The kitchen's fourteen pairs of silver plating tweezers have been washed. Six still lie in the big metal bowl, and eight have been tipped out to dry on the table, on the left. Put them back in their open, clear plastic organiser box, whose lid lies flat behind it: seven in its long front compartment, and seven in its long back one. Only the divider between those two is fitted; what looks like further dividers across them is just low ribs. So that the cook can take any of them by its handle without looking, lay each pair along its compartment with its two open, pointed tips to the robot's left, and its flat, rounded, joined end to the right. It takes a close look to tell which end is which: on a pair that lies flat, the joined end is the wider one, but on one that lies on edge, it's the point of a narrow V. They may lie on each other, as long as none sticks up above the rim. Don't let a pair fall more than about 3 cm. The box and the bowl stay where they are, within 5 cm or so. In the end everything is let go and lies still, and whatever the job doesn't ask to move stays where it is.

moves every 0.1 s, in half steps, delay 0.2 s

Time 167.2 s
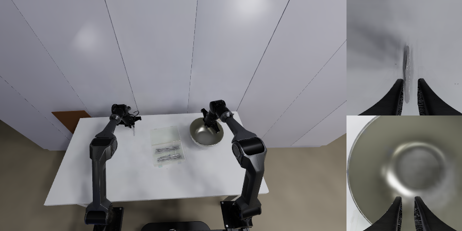C551 R549695386496598517547517413013 L427718400503599513598494521014

L496496502
L494496502
L494496502
L496496502
L496496502
L496496502
L496496502
L496496502
L496502502500502498512
L498508504498504496512
L498514506496504494506
L500510502496502494500
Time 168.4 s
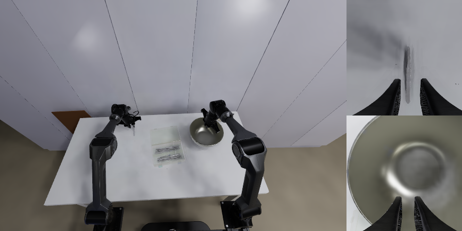C551 R549695386496598517547517413013 L426718401503599513598494520022

L502510502496502492500
L502510504498504492500
L502508504500502492500
L502510504500502494500
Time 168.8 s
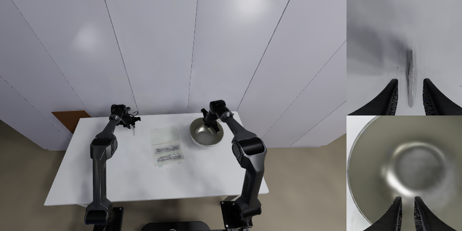C551 R549695386496598517547517413013 L426721401505599511598493519025

L504512504
L504510502
L504510502
L504510504498500496500
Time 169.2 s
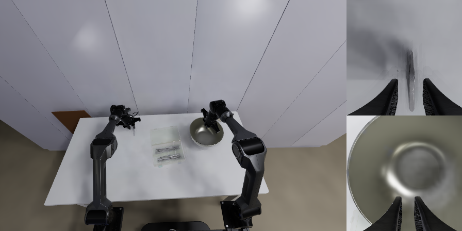C551 R549695386496598517547517413013 L426723401508599510598491517025

L504514506
L506516504
L504514502
L504510504
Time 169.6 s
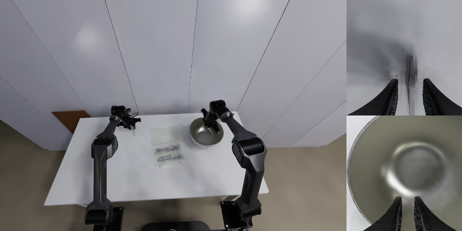C551 R549695386496598517547517413013 L426725402508599509598490517025

L506510504
L506512504498500498500
L506510504
L506510504
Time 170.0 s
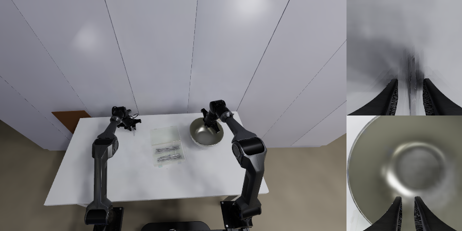C551 R549695386496598517547517413013 L426728401508599508598490517025

L506514502
L506518500
L504518498
L504516498
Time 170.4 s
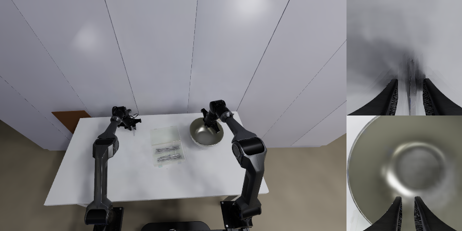C551 R549695386496598517547517413013 L426728402508599508598490517025

L500500500500500500500
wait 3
L500502500500500500475
L500502500500500500475
L500502500500500500489
L500502500500500500495
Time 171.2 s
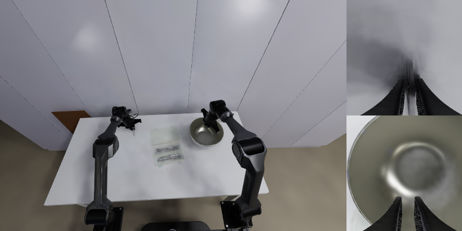C551 R549695386496598517547517413013 L426728402508599508598490517009

L500500500500500500495
L500500500500500500495
L500494500
L500488500
L500472500504498500495
L500458502506498500495
L510446493504484498495
L519442481502472494495
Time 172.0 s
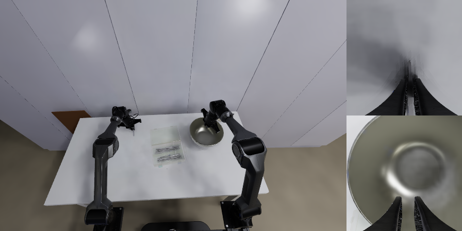C551 R549695386496598517547517413013 L426727402508599508598490517006

L536448462494460492495
L551454451492456492495
L544466466494468494495
L546470464494468494495
